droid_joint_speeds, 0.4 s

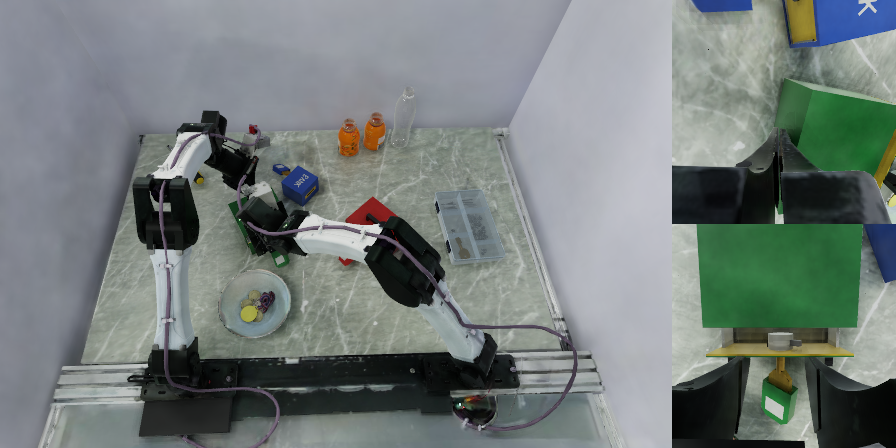R joints 58 131 101 -22 21 23, 335 143 56, 61 29 -73, 45 -89 2, 50. L joints -4 140 121 -61 34 36, 481 200 53, 12 -56 -82, -70 -63 33, 0. Camera -175 -1 952, 52 -2 -85, -3 -100 0

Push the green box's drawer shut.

[0.00, 0.01, 0.03, -0.02, -0.01, 0.00, 0.43, 0.00, -0.03, -0.05, 0.06, -0.01, 0.01, 1.00]
